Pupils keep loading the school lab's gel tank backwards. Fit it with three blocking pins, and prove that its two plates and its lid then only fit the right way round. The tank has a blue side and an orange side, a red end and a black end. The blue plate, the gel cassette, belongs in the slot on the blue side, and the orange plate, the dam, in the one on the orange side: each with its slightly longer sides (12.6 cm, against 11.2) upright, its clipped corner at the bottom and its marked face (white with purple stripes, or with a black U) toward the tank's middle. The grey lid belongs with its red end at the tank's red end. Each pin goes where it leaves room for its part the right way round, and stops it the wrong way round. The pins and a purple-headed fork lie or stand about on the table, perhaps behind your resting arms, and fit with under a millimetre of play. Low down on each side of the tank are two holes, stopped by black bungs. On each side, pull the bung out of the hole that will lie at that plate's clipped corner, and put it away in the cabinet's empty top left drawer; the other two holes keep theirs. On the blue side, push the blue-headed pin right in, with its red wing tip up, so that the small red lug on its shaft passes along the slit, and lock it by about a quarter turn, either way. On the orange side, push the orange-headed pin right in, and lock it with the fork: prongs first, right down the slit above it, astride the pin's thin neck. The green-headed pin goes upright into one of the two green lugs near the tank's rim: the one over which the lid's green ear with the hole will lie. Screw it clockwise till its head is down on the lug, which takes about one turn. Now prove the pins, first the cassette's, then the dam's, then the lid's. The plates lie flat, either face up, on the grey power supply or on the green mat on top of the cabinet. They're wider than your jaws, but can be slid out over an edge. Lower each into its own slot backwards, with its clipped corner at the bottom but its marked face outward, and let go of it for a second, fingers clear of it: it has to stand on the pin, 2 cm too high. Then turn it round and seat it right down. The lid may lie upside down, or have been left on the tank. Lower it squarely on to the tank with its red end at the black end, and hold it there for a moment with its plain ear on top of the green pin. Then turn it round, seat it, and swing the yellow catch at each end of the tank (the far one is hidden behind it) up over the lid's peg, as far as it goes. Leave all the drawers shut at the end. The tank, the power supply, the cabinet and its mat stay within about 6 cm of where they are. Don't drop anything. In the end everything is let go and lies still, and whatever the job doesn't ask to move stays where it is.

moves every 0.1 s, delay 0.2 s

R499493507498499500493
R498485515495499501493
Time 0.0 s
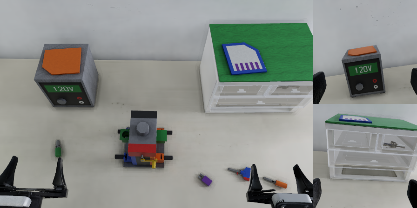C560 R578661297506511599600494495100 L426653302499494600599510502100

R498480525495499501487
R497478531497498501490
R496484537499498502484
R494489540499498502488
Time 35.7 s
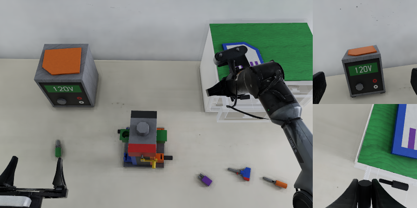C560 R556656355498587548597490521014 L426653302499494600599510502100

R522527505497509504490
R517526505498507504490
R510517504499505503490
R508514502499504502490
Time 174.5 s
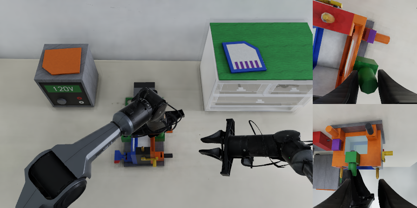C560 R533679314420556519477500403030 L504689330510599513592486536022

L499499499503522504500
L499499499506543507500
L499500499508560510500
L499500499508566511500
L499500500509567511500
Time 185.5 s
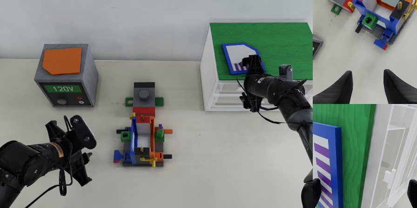C560 R569664365492574567509567426100 L453659307519587546558527423036

R497505484497499500500
R497506485497499500500
R497506485497500500500
R496506484497500500500
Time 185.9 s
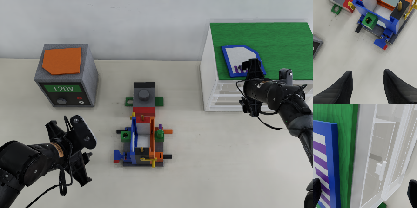C560 R568664361492574567509567426100 L453659307519587546558527423036

R496505484496500500500
R496505485496500499500
R497505487497499499500
R498505489497499500500
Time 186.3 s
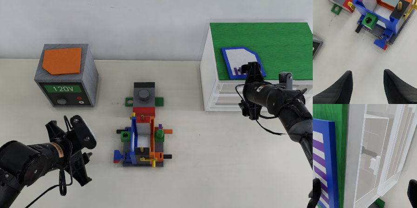C560 R567664358492574567509567426100 L453659307519587546558527423036

R499505491497499500500
R499505492497499500500
R499505493497500499500
R500505493497500499500
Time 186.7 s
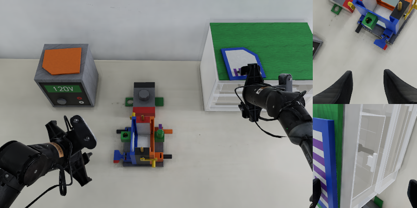C560 R567664357492574567509567426100 L453659307519587546558527423036

R499505494497500500500
R500505495497500500500
R500505496497500500500
R500504496
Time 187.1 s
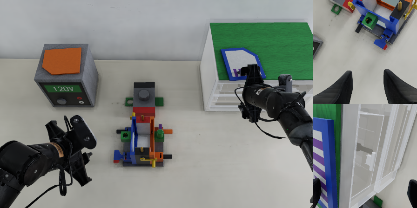C560 R567664357492574567509567426100 L453659307519587546558527423036

R500504496
R500504497
R500504498
R500504498
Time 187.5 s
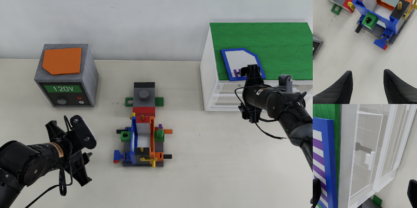C560 R567664356492575566509567426100 L453659307519587546558527423036

R500494499
R500485499499500500500
R504479510501500500500
R509472524504501501500
R510476529507501501500
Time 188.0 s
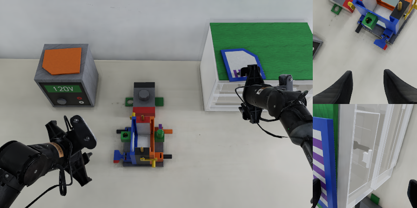C560 R566663354491578562510563423100 L453659307519587546558527423036

R509481529509501501500
R508483525510501501500
R508484524510502501500
R508485524510502501500
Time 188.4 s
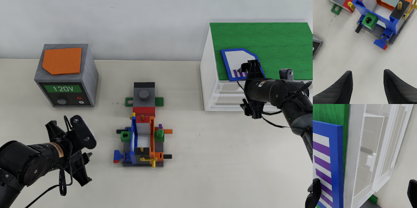C560 R567663358490580560511560421100 L453659307519587546558527423036

R508486524510503501500
R509488524510503501500
R508488521509503500500
R508487519508502500500
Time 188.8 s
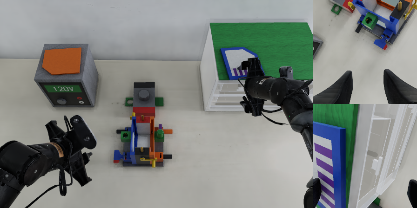C560 R568663361489578561511562422100 L453659307519587546558527423036

R507487517508502500500
R507487516507502500500
R507487515507503501500
R507487515507503501500
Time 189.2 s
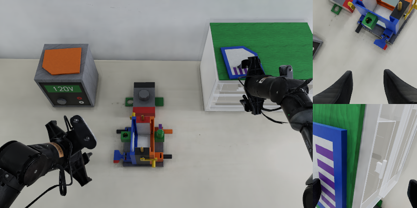C560 R568663362489578562511563423100 L453659307519587546558527423036

R506488512507503501500
R504488509506502500500
R502489506505501500500
R500490503503500500500
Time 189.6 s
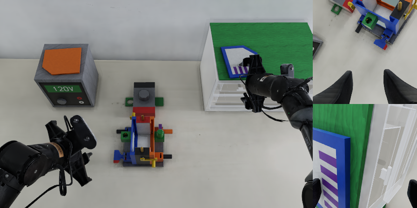C560 R570663364490576564510565424100 L453659307519587546558527423036

R500492502
R499494500
R499497499
R499498499
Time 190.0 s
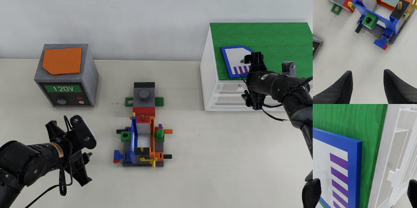C560 R570661366491574566509567426100 L453659307519587546558527423036

R500499499
R499499499
hold
hold
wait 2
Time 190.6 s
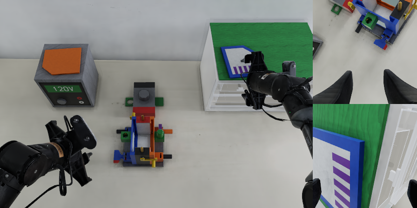C560 R570661366491574566509567426100 L453659307519587546558527423036

hold
R498493501496504500500
R496485503493509500500
R497491504492510500500
R497505502491509499500
R498516500491507499500
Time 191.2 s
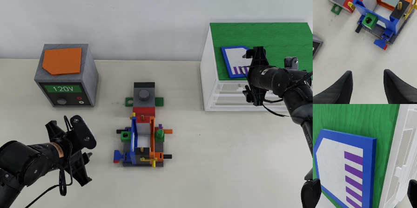C560 R569655367495576565503565424100 L453659307519587546558527423036

R499517500493505499500
R499512500495503499500
R500508501497501499500
R500506501
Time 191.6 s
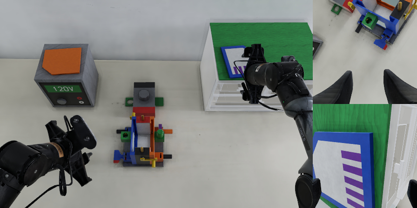C560 R569658366499580560499560420100 L453659307519587546558527423036

R500506501
R500506500
R500505500
R500503500
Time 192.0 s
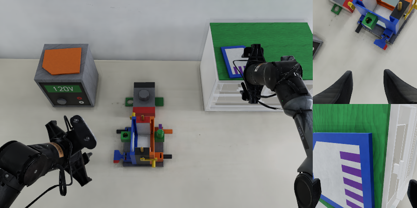C560 R569658367499581559499559419100 L453659307519587546558527423036

hold
hold
hold
hold
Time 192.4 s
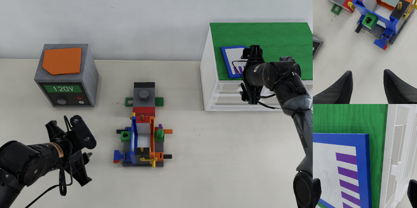C560 R569659366500581558499558419100 L453659307519587546558527423036

R500503500
R500506500
R500506500
R500509501
R500509502
R500508502
R500508501
R500508501
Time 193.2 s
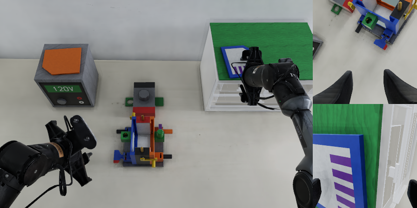C560 R569662366500582558499558418100 L453659307519587546558527423036

R500509501
R499509501
R499510501
R500500500
